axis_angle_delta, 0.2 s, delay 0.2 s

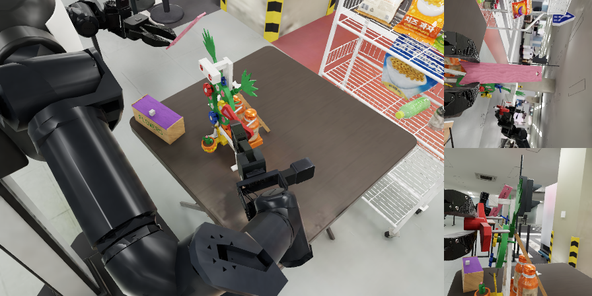R 354 -202 171, 39 92 -7, 6 -10 -99, 21. L 425 182 190, 31 -95 -2, -94 -31 12, 37. Camera -38 -644 820, 39 49 -78, 78 -63 0

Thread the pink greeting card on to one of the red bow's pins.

right position: -2.8 4.8 8.2; rotation: -0.02 -0.47 0.88 26.6; gripper: 0.0
left position: -5.0 -6.3 7.6; rotation: -0.35 -0.49 -0.80 26.4; gripper: 0.0
